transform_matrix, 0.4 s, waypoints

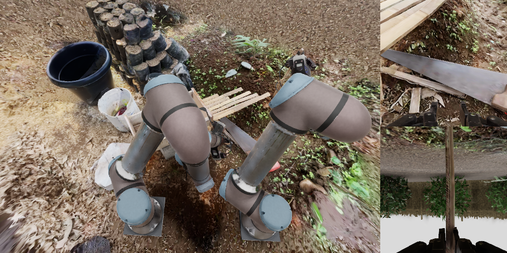R 682 -440 420, 98 -20 1, 20 98 2, 13. L 394 -128 77, 40 -48 -78, -60 -78 18, 34. Camera -131 47 1064, 52 2 -85, 4 -100 0
right matrix: 0.017 0.201 0.980 0.682 0.012 0.980 -0.201 -0.440 -1.000 0.015 0.014 0.420; gripper: 0.013
left matrix: 0.694 -0.595 0.405 0.394 -0.390 -0.784 -0.484 -0.128 0.605 0.178 -0.776 0.077; gripper: 0.034

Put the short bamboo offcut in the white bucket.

right matrix: 0.017 0.201 0.979 0.682 0.012 0.979 -0.201 -0.440 -1.000 0.015 0.014 0.420; gripper: 0.000
left matrix: 0.685 -0.411 0.602 0.470 -0.280 -0.911 -0.303 -0.117 0.673 0.039 -0.739 -0.007
